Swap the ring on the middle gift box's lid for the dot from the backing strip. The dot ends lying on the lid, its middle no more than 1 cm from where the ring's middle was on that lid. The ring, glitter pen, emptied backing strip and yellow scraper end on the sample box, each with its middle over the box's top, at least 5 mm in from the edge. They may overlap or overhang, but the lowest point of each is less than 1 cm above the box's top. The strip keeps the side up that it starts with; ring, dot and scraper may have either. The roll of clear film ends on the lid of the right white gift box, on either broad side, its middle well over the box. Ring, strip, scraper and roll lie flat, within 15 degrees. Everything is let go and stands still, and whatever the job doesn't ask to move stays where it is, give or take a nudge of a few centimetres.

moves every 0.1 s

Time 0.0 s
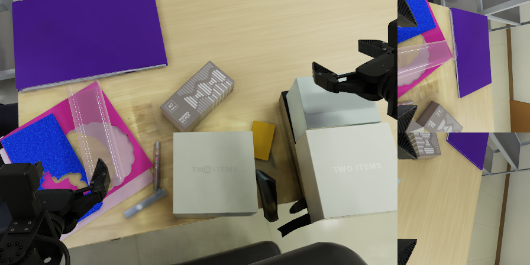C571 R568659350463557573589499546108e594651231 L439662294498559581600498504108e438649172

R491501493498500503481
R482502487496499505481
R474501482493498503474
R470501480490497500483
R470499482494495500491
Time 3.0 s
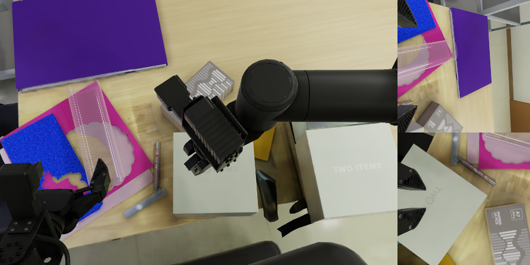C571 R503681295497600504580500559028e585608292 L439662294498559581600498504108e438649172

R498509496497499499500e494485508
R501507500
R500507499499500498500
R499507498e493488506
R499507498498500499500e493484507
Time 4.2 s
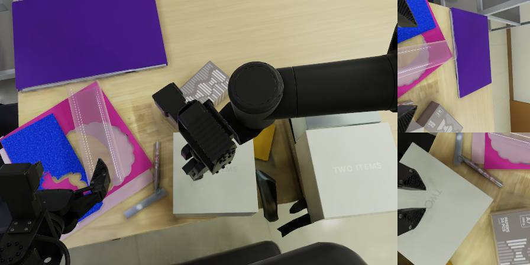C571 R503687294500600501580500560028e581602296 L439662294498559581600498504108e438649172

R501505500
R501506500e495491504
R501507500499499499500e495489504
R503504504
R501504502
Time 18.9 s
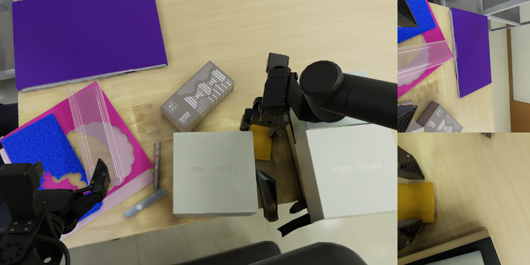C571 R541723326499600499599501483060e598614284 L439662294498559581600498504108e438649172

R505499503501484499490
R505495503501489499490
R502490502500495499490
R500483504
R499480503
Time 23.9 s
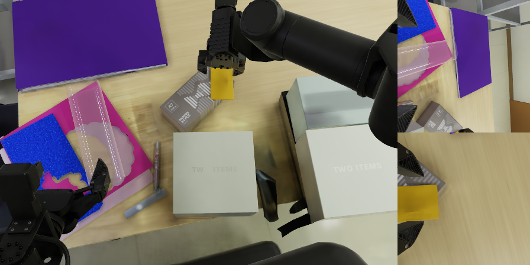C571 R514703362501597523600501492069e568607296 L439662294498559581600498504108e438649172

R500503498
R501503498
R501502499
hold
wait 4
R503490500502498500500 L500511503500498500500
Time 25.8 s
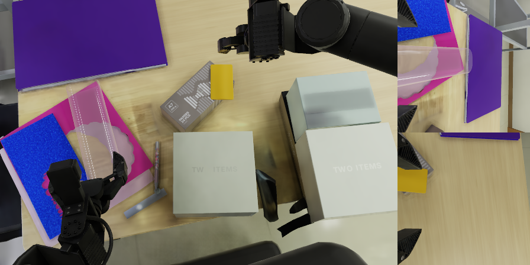C571 R529681367495589545600502507090e596599291 L437693303480557580597499525108e439649170

R530479510508496500509 L500538509500494500500
R529477510508496501515 L500531508499495501500
R528476510509496501512 L501524507499496500500
R529477510509496500509 L500518506500497500500e498503509
R525478508508496501500 L500511503e491500506
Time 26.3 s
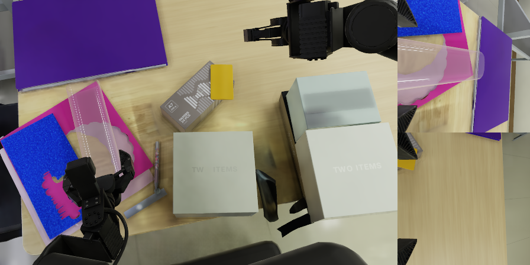C571 R544671371491582557599501515108e610595284 L437705306474558578595500532108e442651174

R522480507506497501500e519497485 L500504501
R519483506505498500500e515498487
R514487504504498501500
R511490503503499501500
R509491503503499500500 Le490498502
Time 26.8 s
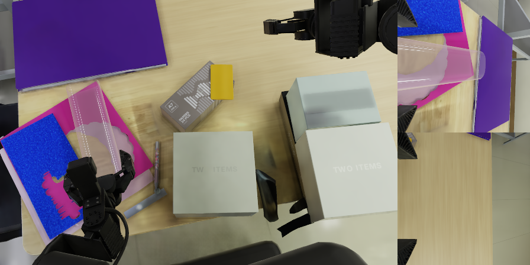C571 R552665374488577562598500519108e617593278 L437706306474558578595500532108e440651175

R506491502 Le489498502
R505492502502499500500
R504492503
R504492503502499501500
R504492503
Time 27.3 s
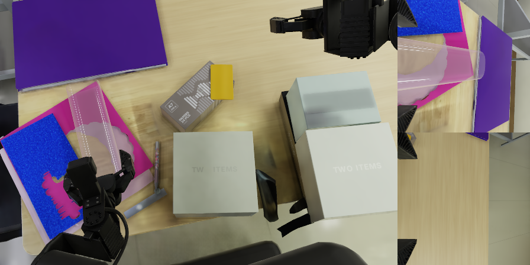C571 R555663374487576564598500521108e619592277 L437706306474557578595500532108e438651176

R505492502502500500500
R503493502 Le492498501
R501494502 Le493498501
R500495502
R499496502
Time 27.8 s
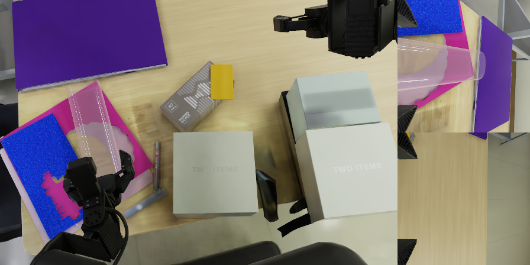C571 R556662375487575564598499520108e620591276 L437706306474557578595500532108e436650176

R499496502
R499497501
hold
hold
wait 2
L499510497
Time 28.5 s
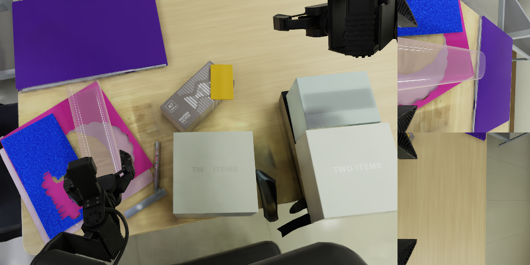C571 R556661375487575565598499521108e620591276 L437706306474557578595500532108e436650176

L499519495501499500500
L500524493
L502524494
L501522497
L501520498
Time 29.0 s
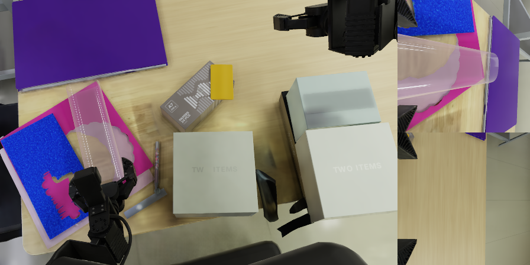C571 R556661375487575565598499521108e620591276 L436717304473557578594500533108e438651176

L501511500500500500465
L501504500500500500465
L502500501500500500469
L502499501500500500483
L501500500500500500493e496499501
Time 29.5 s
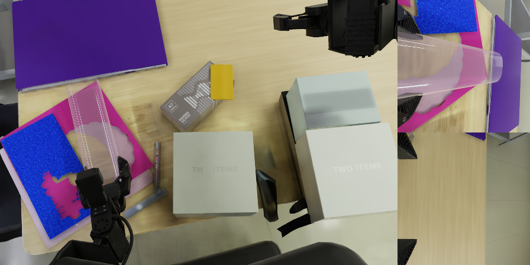C571 R556661375487575565598499521108e620591276 L437718304473557578594500533081e438651176

L501500500500500499493e495499501
L500500500500500500493
L500490500
L500480500
L499473501
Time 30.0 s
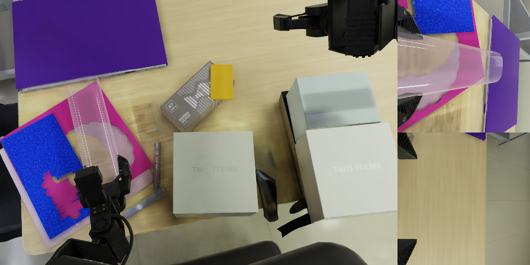C571 R556661375487575565598499521108e620591276 L437714304473557577594500533081e437650176

L499473500
L499483500
L500494501
L500500500
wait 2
L503487497500504500490
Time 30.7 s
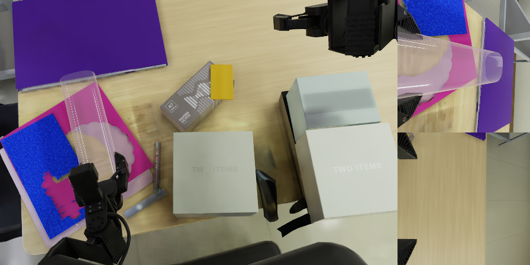C571 R556661375487575565598499521108e620591276 L437708304474557578595500532081e434649174

L506475494500508500490
L509458491500512500490
L512448488500515500490
L518443488501518500490
L524446487501519500490
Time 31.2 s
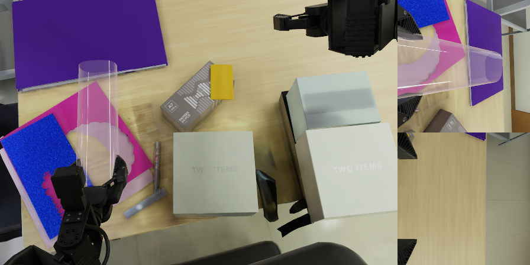C571 R556661375487575565598499521108e620591276 L444687299494558581600499507081e421641169

L529462490501516500490
L531476493501513501490
L535484492500512500490
L524488496501508500490
L525493497501507500490
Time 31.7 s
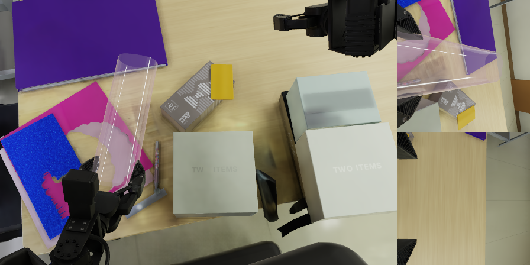C571 R556661375487575565598499521108e620591276 L458677296510557581599500488081e414637171

L533497496500509500490
L540496495500510499490
L527496497500507499490
L527496497500507499490
L533497497501509500490
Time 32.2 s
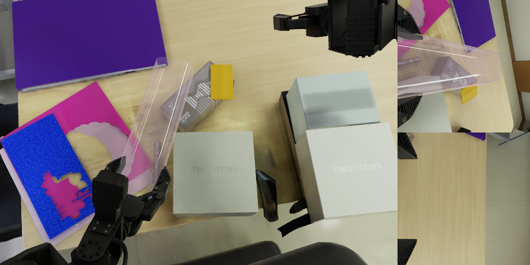C571 R556661375487575565598499521108e620591276 L473676294521558579597500474081e414639176

L540496496501511499490
L528497497500507499490
L527496497500507500490
L533496496501509500490
L539494496501510499490
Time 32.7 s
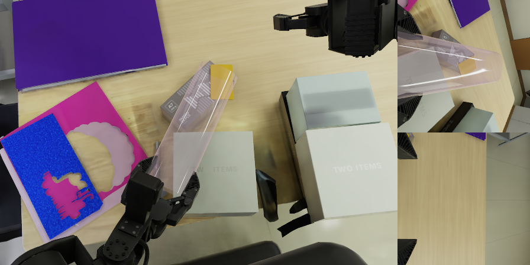C571 R556661375487575565598499521108e620591276 L489675292533557575592500460081e416643183

L527496497500507499490
L527497498500507499490
L533498496500508500490
L539497495500510500490
L527497497501507500490
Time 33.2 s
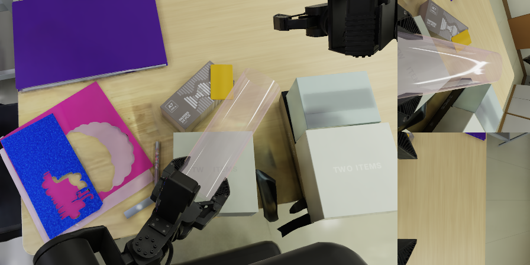C571 R556661375487575565598499521108e620591276 L504674290543557570585500447081e420648192

L526497498501507500490
L533498496500509500490
L538497496500510499490
L526498497500507499490
L526498497500507500490
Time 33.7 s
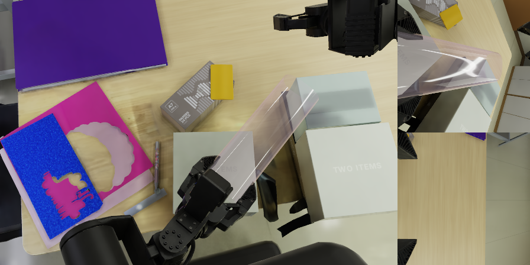C571 R556661375487575565598499521108e620591276 L519673289552557563577499436081e425651200

L532498496500508500490
L538497495500510500490
L526498497500507500490
L526497498501507500490
L532499496500509500490
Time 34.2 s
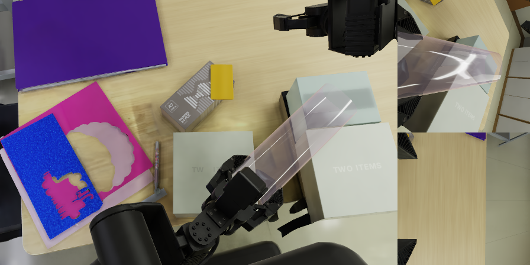C571 R556661375487575565598499521108e620591276 L534672287561557555568499426081e432653210

L538498494500510500490
L525498497500506500490
L526498496500507500490e508497522
L532499495500509500490e510495528
L537497496501510500490
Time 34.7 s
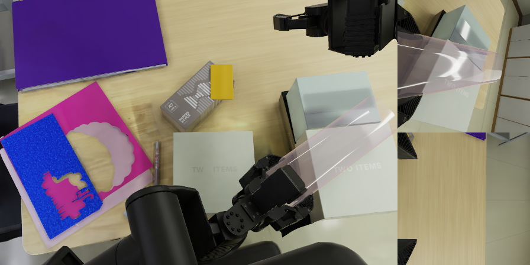C571 R556661375487575565598499521108e620591276 L550671285568557546556499417081e438652222

L525498497500507500490
L524501497500507500490
L526504496500508500490
L526503496501507500490
L520503497501506500490
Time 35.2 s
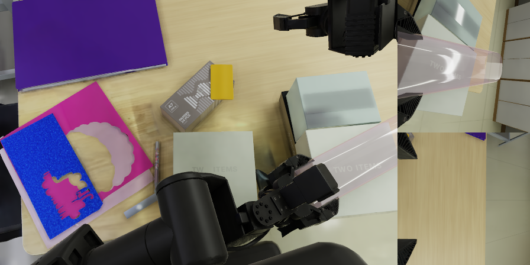C571 R556661375487575565598499521108e620591276 L562672284573557537545499411081e444651231

L515503497500504500490e503493516
L509506498e500495511
L506508499
L504508498
L504506498
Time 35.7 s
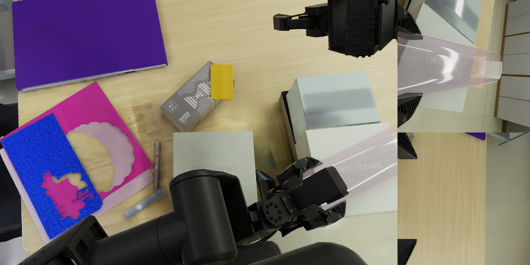C571 R556661375487575565598499521108e620591276 L566675283574557536543500410081e445649234

L504506498
L504506498
L504506498
L504505497e498497505
L503503497e497497506
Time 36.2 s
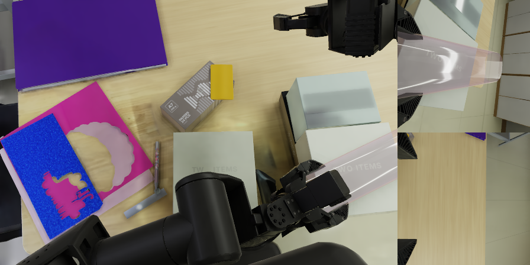C571 R556661375487575565598499521108e620591276 L568677282574557535543499410081e445649235

L500502500500501500528
L499502501500500500528
L499502500500500501524
L499501499500500501511
hold
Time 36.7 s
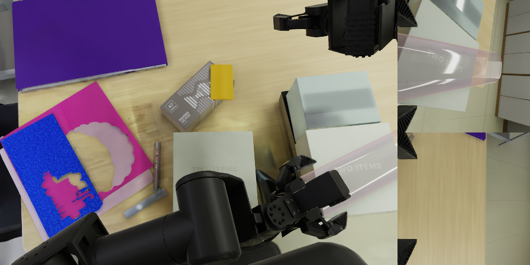C571 R556661375487575565598499521108e620591276 L568678282574557535543500410109e445648236

hold
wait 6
L500488500
L500475500
L494458504
L485451506
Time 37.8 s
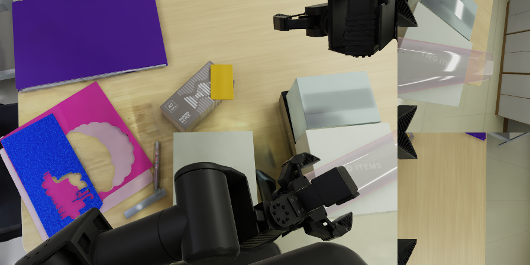C571 R556661375487575565598499521108e620591276 L566668281574558534542499409109e447648237

L474467510499494500487
L467486512497490501487e492502494
L466499507494489501488e488503492
L464504511496490502484
L464509509496491502488
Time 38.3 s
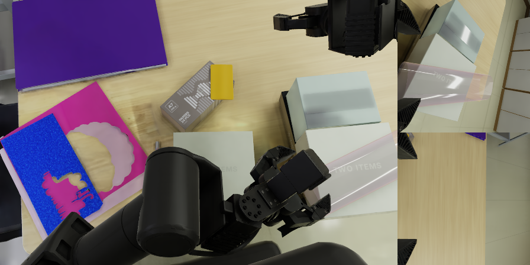C571 R556661375487575565598499521108e620591276 L550662285567562541555496417091e443649234

L463511508496491502491
L476507505497494501500e476495498
L476508505497494501489e470492502
L467511508497493503490
L462512509497492502492
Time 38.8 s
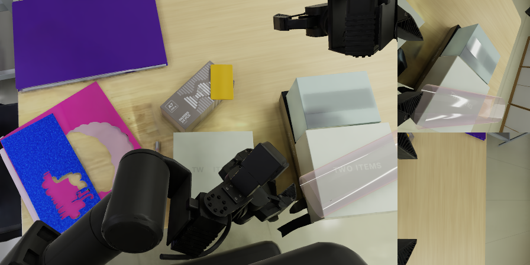C571 R556661375487575565598499521108e620591276 L535666288560566545565492425077e433648230

L476507506498495501500e477493496
L476508505498494501488e476491498
L469509507497493502489
L463512507496492503491
L476507506498494501500
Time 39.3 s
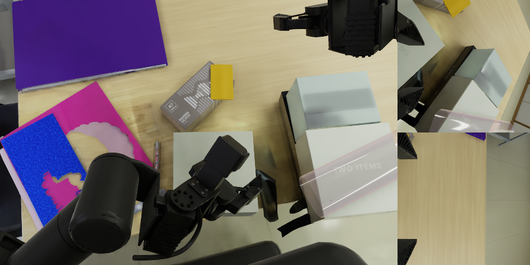C571 R556661375487575565598499521108e620591276 L521671290553570548573491433066e422645226

L476507505498494501489
L469509505496493502489e480492491
L462511508496491502491e478491489
L475507507498494502500
L475508505498494501488
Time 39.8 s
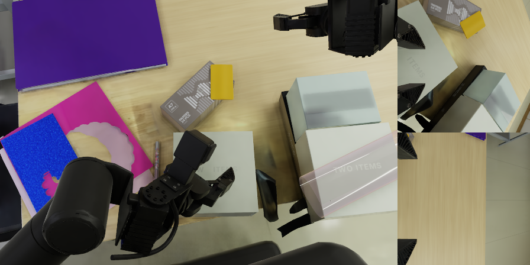C571 R556661375487575565598499521108e620591276 L508674292546573550580489442054e415642221

L469509506497493501489
L462512507496492503492
L476507505497494502500
L475508506497494501489
L469510506497493501489
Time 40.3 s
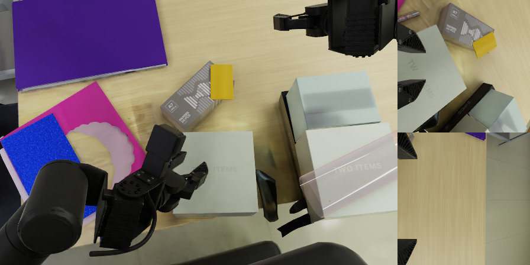C571 R556661375487575565598499521108e620591276 L494678295539577551586488451040e409639217

L461512508496491503491
L475508504497494502500
L476513506497493502487
L472519506496491502488
L467523508495490502491
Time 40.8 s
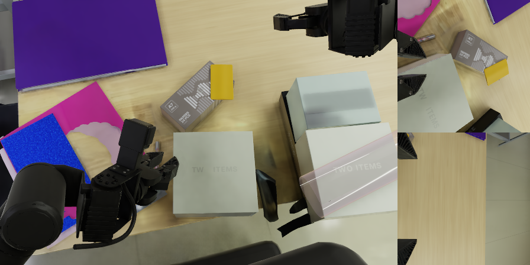C571 R556661375487575565598499521108e620591276 L480684297530581550592489464025e405637213

L479515505497493502500
L486521505497492502500e508508494
L488530505496490502500
L488537504494488502500
L492537504494489502500
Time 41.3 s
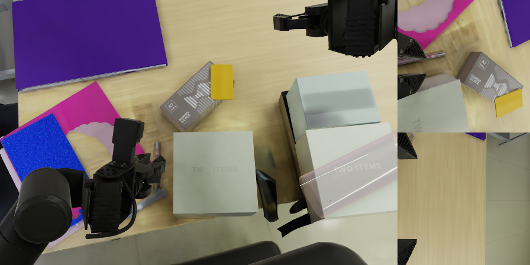C571 R556661375487575565598499521108e620591276 L473697300518585549598490480024e409641211

L497534503495491502500
L499529502496493502500
L499524501497494501500
L499518501498495501500
L499515500498496501500
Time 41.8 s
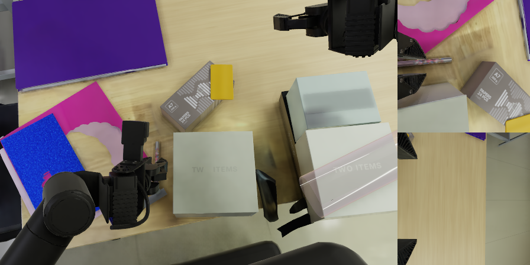C571 R556661375487575565598499521108e620591276 L472709302511588546599492492024e415645211

L499513500498497501500
L498511500498498501500
L499509501499498500500
L498508502499498500500e507505498
L499508500499498500500e508505498
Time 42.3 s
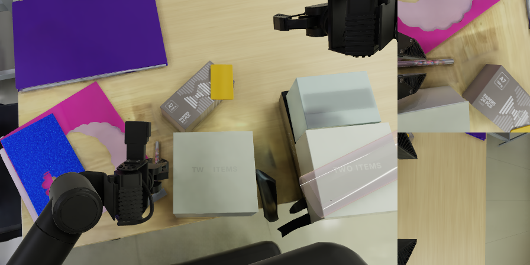C571 R556661375487575565598499521108e620591276 L472713302509589544600493495024e418647211

L499508500499498500500
L499508500499498501500
L499505500
L499502500
L498501500
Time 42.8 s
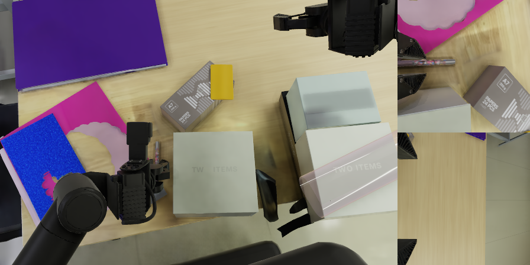C571 R556661375487575565598499521108e620591276 L472715302507590544600493497024e420648211

L498502500
L498502500
L499501500
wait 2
L499503499500499500500
L498505498
L499505497500499499500
L499504497500499500500
L498505497499498500500
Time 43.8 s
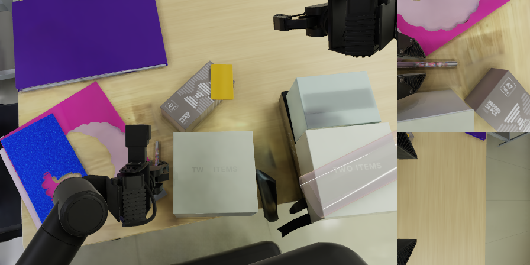C571 R556661375487575565598499521108e620591276 L471717302507590544600493499024e420648210

L498504498
L499505499
L500506499
L500505499
L501504498
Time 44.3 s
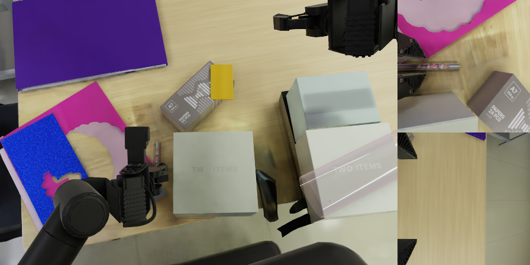C571 R556661375487575565598499521108e620591276 L471719301506590544600493500024e420648210

L501503499
L501504499
L501504499
L501504499
L500500500
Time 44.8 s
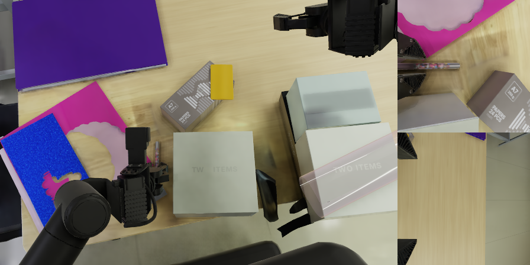C571 R556661375487575565598499521108e620591276 L471720301507590544600493500024e420648209

L500500500
hold
hold
L500500500500500500477
L500500500500500500477
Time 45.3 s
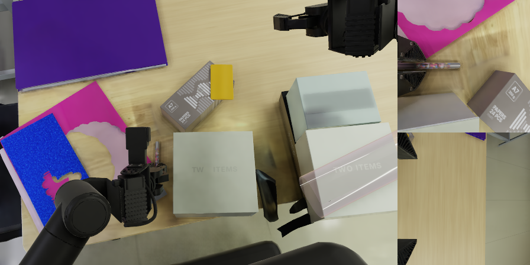C571 R556661375487575565598499521108e620591276 L471720301507590544600493500013e420648210

L500500500500500500484
L500500500500500500492
L500500500500500500492
L500500500501500500492
L500496500
L501492499
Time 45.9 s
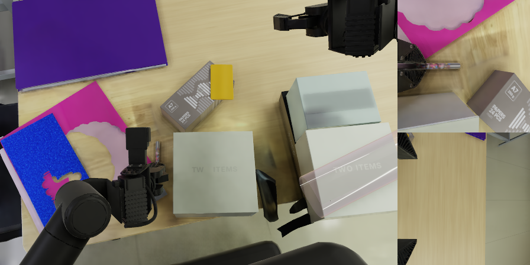C571 R556661375487575565598499521108e620591276 L471719301506590544600493500009e420648209

L499485500
L499481501
L499487502
L499495502
hold
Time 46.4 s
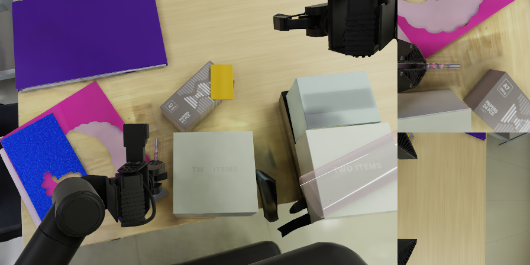C571 R556661375487575565598499521108e620591276 L471714301507590544600493500009e420648210

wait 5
L500487504
L499475508
L501460520
L504452527
L513455539501498501492
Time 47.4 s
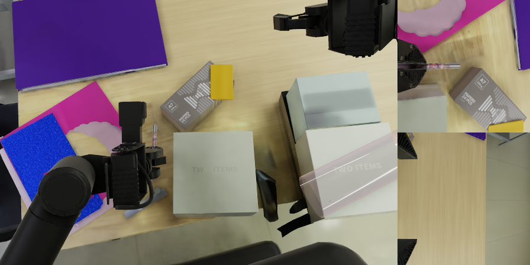C571 R556661375487575565598499521108e620591276 L472699308506590544600493501009e421647219

L519464545501497502492
L524476541
L520485535500499501492
L519490531
L515493521e501485526
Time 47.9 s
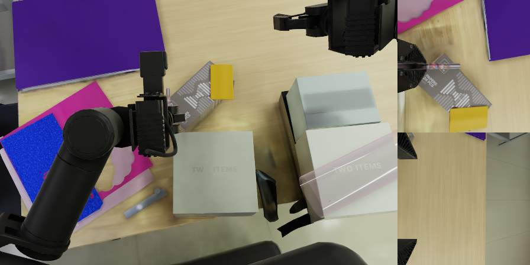C571 R556661375487575565598499521108e620591276 L481689326503590544600494504009e432644238

L514498521500498501492e500484525
L514503526500498503492
L523502530500499501492
L515500519
L511512511500498501492e505490513
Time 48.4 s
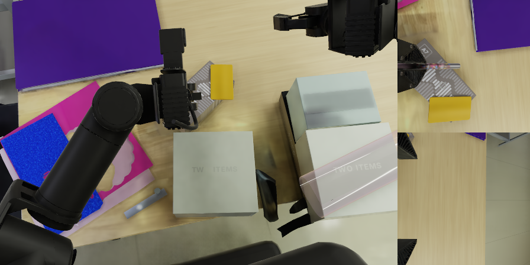C571 R556661375487575565598499521108e620591276 L489690338501590544600496507009e437638249

L511523508500497502492e505492511
L509525506499498503492
L509519505499499502492
L507513504
L505512502500499501492
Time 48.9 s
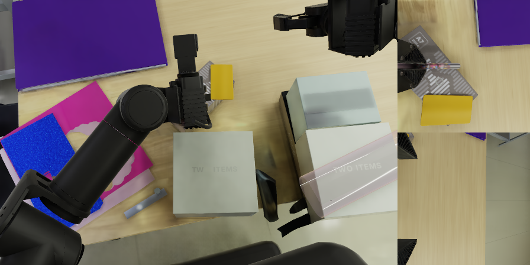C571 R556661375487575565598499521108e620591276 L492699341497590544600499510009e440636252

L503511501e500495505
L504511499e498494506
L500508501
L500507500500499501492
L501507500
